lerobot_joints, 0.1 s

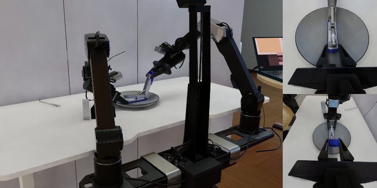R joints 15 122 -82 21 62 -58, 369 -81 116, 1 91 -42, 100 0 2, 30. L joints -19 130 -76 9 -55 58, 368 63 17, -1 -84 -54, -100 2 -1, 35. Camera -647 646 386, 80 -53 -28, -55 -83 0
{"right_j1.pos": 14.8, "right_j2.pos": 121.9, "right_j3.pos": -82.4, "right_j4.pos": 21.0, "right_j5.pos": 62.3, "right_j6.pos": -58.4, "right_grip.pos": 31, "left_j1.pos": -19.1, "left_j2.pos": 130.2, "left_j3.pos": -75.5, "left_j4.pos": 9.2, "left_j5.pos": -54.6, "left_j6.pos": 58.5, "left_grip.pos": 36}

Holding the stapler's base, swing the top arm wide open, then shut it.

{"right_j1.pos": 9.2, "right_j2.pos": 123.7, "right_j3.pos": -79.7, "right_j4.pos": 25.3, "right_j5.pos": 64.5, "right_j6.pos": -67.2, "right_grip.pos": 20, "left_j1.pos": -18.9, "left_j2.pos": 130.5, "left_j3.pos": -75.7, "left_j4.pos": 9.4, "left_j5.pos": -54.5, "left_j6.pos": 58.8, "left_grip.pos": 0}
